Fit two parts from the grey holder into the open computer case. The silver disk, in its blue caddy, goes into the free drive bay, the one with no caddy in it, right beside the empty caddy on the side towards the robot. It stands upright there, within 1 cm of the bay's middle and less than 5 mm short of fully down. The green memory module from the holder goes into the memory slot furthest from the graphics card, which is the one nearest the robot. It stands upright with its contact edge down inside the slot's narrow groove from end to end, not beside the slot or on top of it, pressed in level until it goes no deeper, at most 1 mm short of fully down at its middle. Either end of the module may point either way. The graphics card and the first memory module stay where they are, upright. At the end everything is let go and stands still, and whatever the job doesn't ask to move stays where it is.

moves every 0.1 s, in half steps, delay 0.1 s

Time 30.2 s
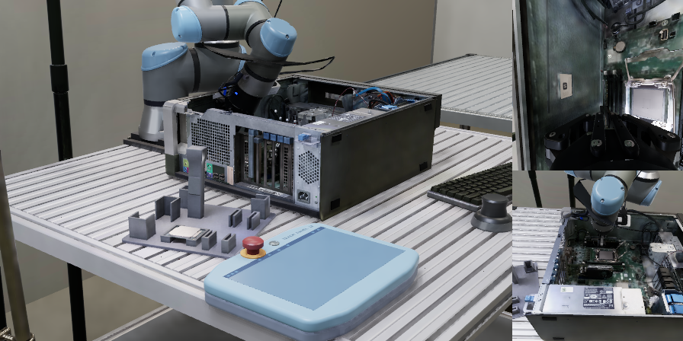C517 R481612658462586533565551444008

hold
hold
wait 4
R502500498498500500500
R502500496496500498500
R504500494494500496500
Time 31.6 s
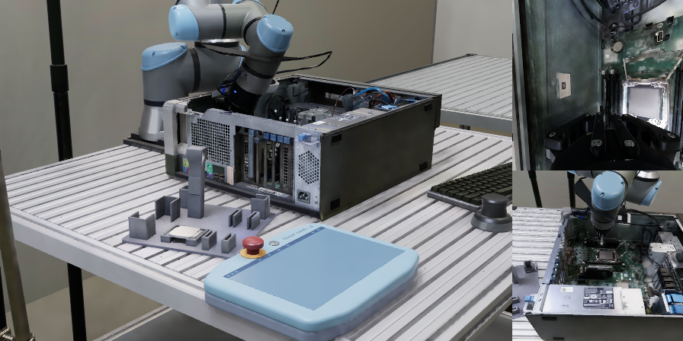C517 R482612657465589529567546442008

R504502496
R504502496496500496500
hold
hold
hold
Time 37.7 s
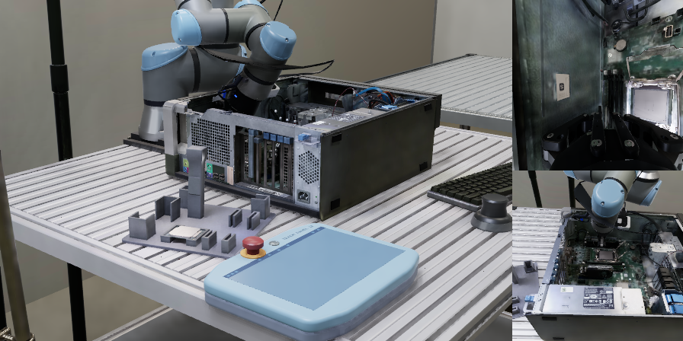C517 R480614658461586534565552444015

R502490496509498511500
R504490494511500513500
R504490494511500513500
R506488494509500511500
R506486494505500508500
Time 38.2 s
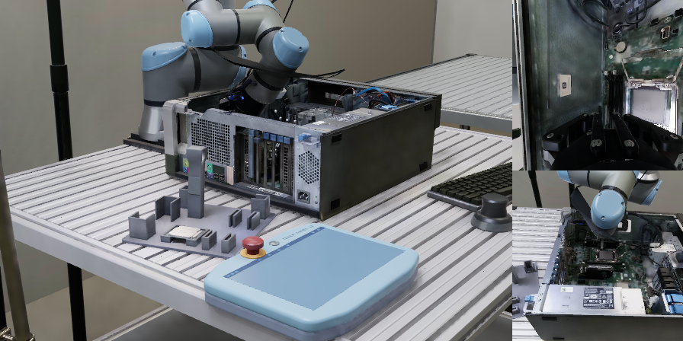C517 R481611657453579540560561449015

R509480493500500502500
R509476489498500498500
R511472489495500492500
R511472489493500491500
R513456489487500485500
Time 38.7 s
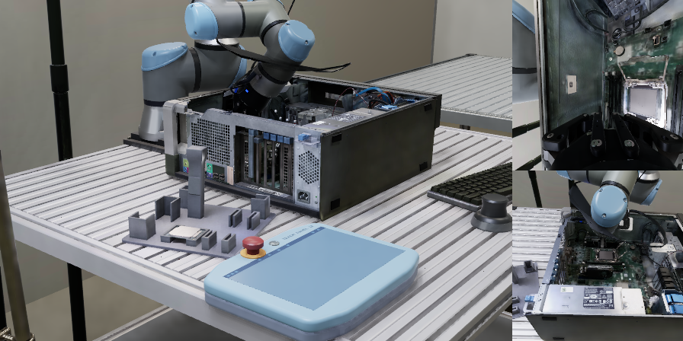C517 R483606656454580539561560448015

R517444485483500481500
R522418482482500476500
R522406480482500478500
R522396478483500481500
R522398480485500483500
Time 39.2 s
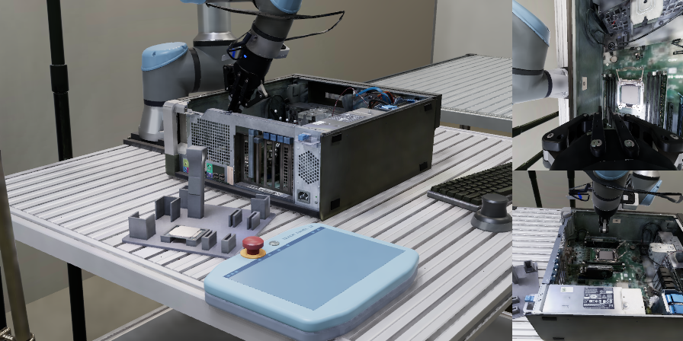C517 R488590652467590528569543442015

R519412483489500487500
R517424485491500489500
R511450489494500494500
R507464493496500496500
R502486496
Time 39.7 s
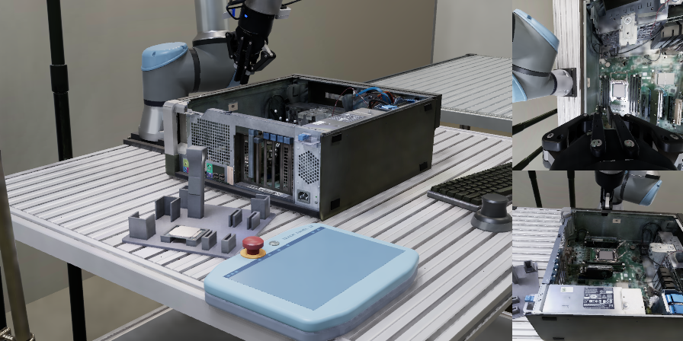C517 R492573649475595521572532439015

R502492498
hold
hold
hold
hold
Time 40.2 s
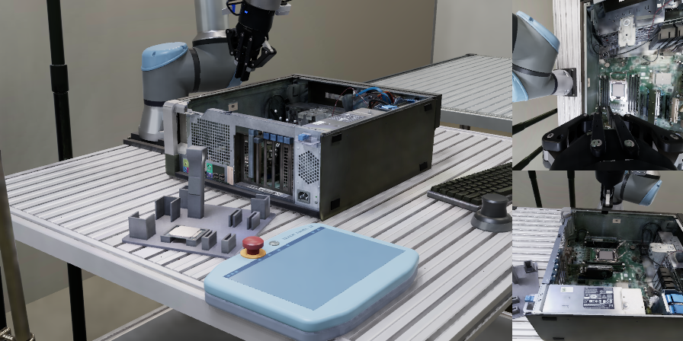C517 R492572648476595520572531438015

hold
hold
hold
hold
hold
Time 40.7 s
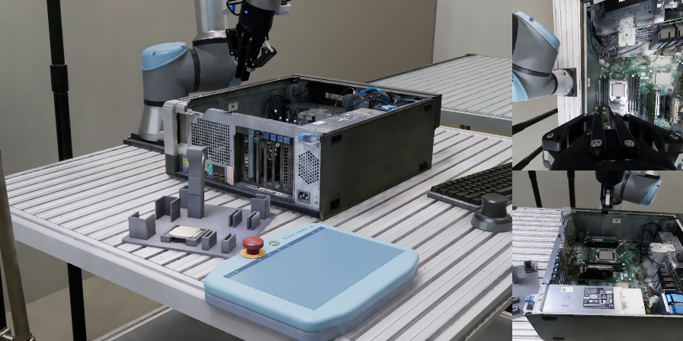C517 R492572648476595520572532438015

hold
hold
hold
hold
hold
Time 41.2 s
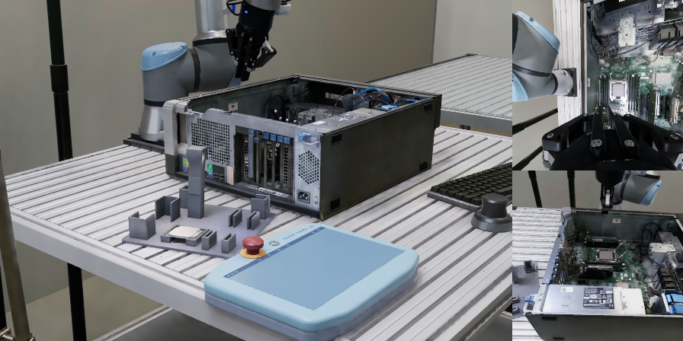C517 R492572648476595520572532439015

done
